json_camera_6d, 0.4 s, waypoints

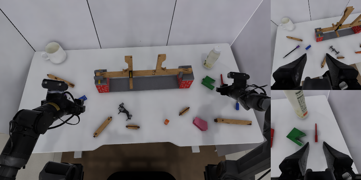R 461 -12 871, 10 -23 97, 99 10 -7, 41. L -231 40 640, 12 -18 98, 99 14 -10, 59. Camera 834, -2 -44 -90
{"right": {"position": [0.461, -0.012, 0.871], "rotation": [0.078, -0.968, -0.238, 0.992, 0.098, -0.074], "gripper": 0.041}, "left": {"position": [-0.231, 0.040, 0.640], "rotation": [0.121, -0.974, -0.194, 0.985, 0.142, -0.097], "gripper": 0.059}}

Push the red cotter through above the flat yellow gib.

{"right": {"position": [0.462, -0.015, 0.878], "rotation": [0.087, -0.969, -0.232, 0.992, 0.106, -0.072], "gripper": 0.026}, "left": {"position": [-0.231, 0.040, 0.640], "rotation": [0.125, -0.973, -0.195, 0.985, 0.146, -0.096], "gripper": 0.060}}
